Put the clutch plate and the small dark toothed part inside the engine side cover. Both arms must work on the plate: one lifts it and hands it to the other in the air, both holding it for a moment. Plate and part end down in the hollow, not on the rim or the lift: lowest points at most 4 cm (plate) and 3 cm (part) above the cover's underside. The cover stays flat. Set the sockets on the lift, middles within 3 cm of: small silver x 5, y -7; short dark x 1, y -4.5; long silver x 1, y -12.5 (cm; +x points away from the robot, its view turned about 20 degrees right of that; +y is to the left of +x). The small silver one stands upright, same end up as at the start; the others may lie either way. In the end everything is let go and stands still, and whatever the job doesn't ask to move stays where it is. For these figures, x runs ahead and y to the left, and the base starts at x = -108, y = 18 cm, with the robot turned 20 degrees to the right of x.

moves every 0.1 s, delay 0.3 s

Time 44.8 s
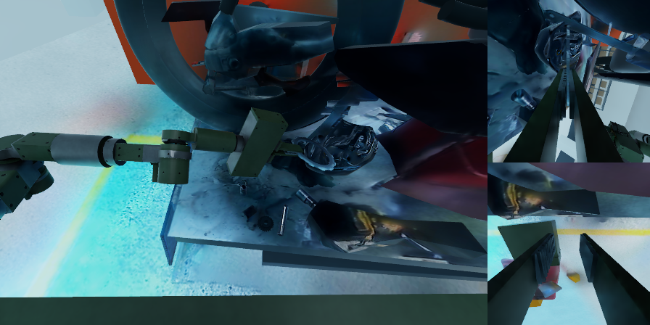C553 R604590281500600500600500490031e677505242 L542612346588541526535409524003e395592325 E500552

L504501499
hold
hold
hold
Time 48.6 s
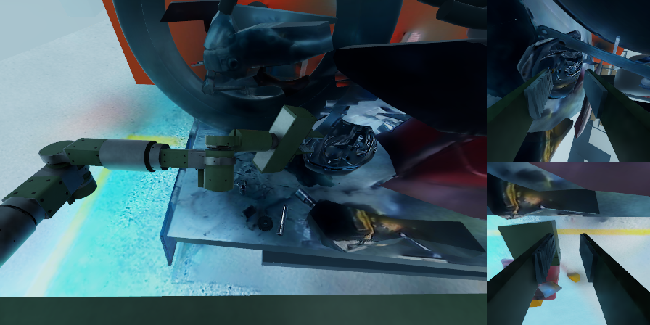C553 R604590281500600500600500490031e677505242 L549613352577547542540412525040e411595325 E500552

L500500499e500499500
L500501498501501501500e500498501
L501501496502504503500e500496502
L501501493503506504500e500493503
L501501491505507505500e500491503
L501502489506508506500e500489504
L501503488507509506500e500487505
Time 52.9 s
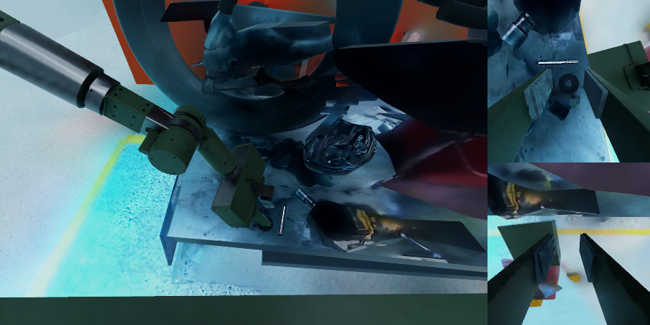C553 R604590281500600500600500490031e677505242 L517628309549586487474500404040e409525327 E500552

hold
L501506500500500500521
L501511500501500501521
L501513499501500501506
L501511499
L501512499
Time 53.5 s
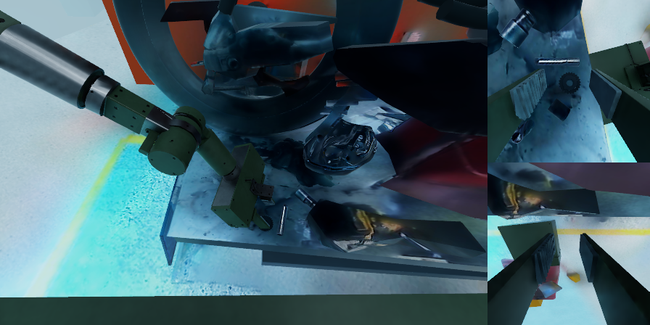C553 R604590281500600500600500490031e677505242 L517630310548587488475501403061e410525327 E500552

L500513499
L500513499
L500512500
L500510500
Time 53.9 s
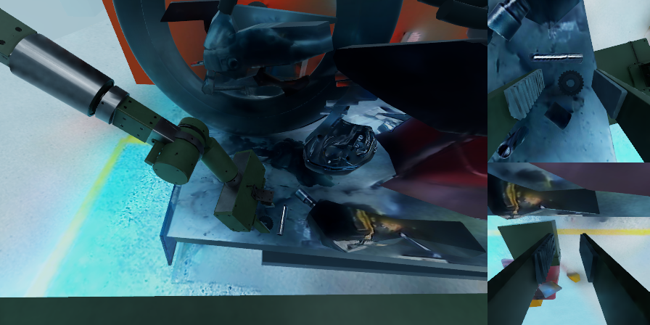C553 R604590281500600500600500490031e677505242 L517635310548587488475501403061e413526327 E500552

L500506500500500500460
L500502499500500500460
L500500500500500500476
L500500500500500500484
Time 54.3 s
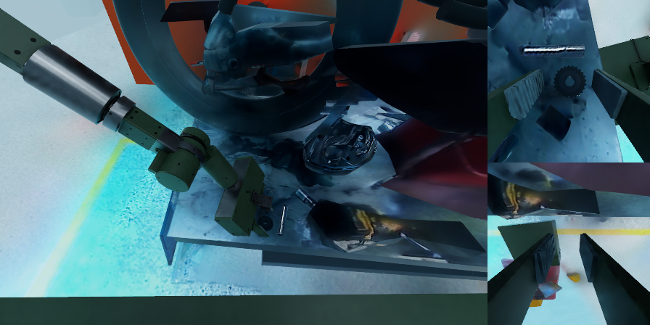C553 R604590281500600500600500490031e677505242 L517639309548587488474501403044e415528328 E500552

L500500500500500500484
L500500500500500500484
L500493500
L500485500
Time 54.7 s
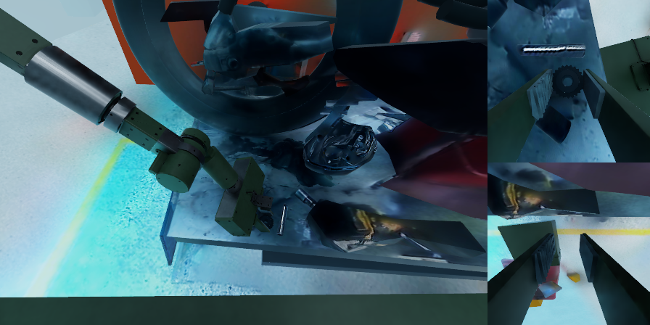C553 R604590281500600500600500490031e677505242 L517640309548587488475501403037e415528327 E500552

L504475504
L508467508
L509469509
L510472509
L508478507
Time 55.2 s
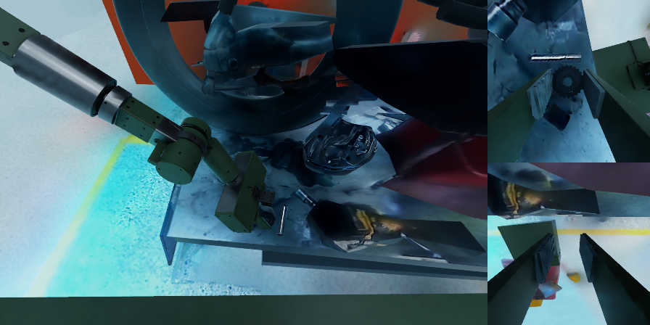C553 R604590281500600500600500490031e677505242 L519630310548587488474501403037e413526327 E500552

L507482506
L504491503
L501498500
hold
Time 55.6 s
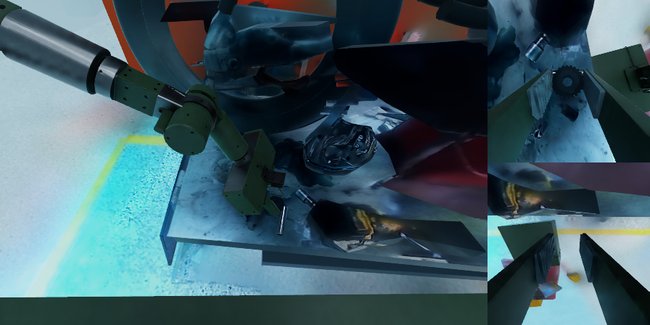C553 R604590281500600500600500490031e677505242 L523620313548587488474501403037e411525326 E500552

hold
hold
hold
L501500501e500503501
